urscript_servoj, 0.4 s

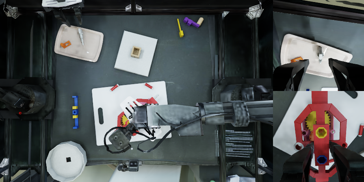R joints 4 12 -1 11 65 -39, -71 -9 164, -19 21 -96, 75 66 -1, 28. L joints 65 25 -2 -10 80 -31, 338 264 70, -31 -5 -95, 14 -99 1, 42. Camera 15 -8 701, 3 -1 -100, 0 -100 1
servoj([0.0616, 0.2111, -0.0235, 0.1922, 1.1404, -0.6885]) # right
rq_move(140) # right
servoj([1.1410, 0.4311, -0.0296, -0.1797, 1.3946, -0.5448]) # left
rq_move(81) # left

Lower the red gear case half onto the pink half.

servoj([0.0681, 0.1954, -0.0159, 0.2033, 1.1214, -0.6992]) # right
rq_move(255) # right
rq_move(78) # left
